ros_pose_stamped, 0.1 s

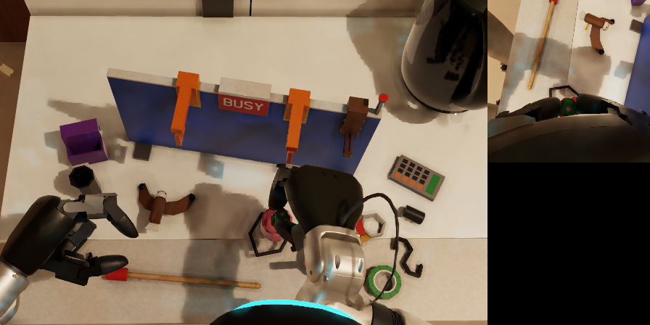R 269 -9 139, 0 49 -87, 96 24 14, 14, tips -29 74 125, -25 95 121, -56 44 54. L 198 168 185, 0 -88 -47, 90 -21 39, 23, tips 7 70 130, 3 99 133, 43 41 59. Camera 16 30 871, 40 2 -92, 10 -100 2
right_pose: {position: {x: 0.2689, y: -0.0085, z: 0.1386}, orientation: {x: -0.582, y: -0.772, z: -0.204, w: 0.152}}
right_gripper: {position: 0.0136}
right_thumb: {thumb_x: -0.0292, thumb_y: 0.0739, thumb_z: 0.1246}
right_index: {index_x: -0.0251, index_y: 0.0951, index_z: 0.1206}
right_middle: {middle_x: -0.0561, middle_y: 0.0443, middle_z: 0.0539}
left_pose: {position: {x: 0.1978, y: 0.1676, z: 0.1848}, orientation: {x: 0.728, y: 0.451, z: -0.274, w: 0.438}}
left_gripper: {position: 0.0234}
left_thumb: {thumb_x: 0.0067, thumb_y: 0.0702, thumb_z: 0.1302}
left_index: {index_x: 0.0028, index_y: 0.0993, index_z: 0.1331}
left_middle: {middle_x: 0.0430, middle_y: 0.0409, middle_z: 0.0587}

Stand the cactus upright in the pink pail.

right_pose: {position: {x: 0.2749, y: -0.0093, z: 0.1289}, orientation: {x: -0.590, y: -0.767, z: -0.210, w: 0.141}}
right_gripper: {position: 0.0000}
right_thumb: {thumb_x: -0.0292, thumb_y: 0.0738, thumb_z: 0.1247}
right_index: {index_x: -0.0252, index_y: 0.0953, index_z: 0.1206}
left_gripper: {position: 0.0301}
left_thumb: {thumb_x: 0.0066, thumb_y: 0.0708, thumb_z: 0.1300}
left_index: {index_x: 0.0027, index_y: 0.0986, index_z: 0.1329}
left_middle: {middle_x: 0.0430, middle_y: 0.0410, middle_z: 0.0587}
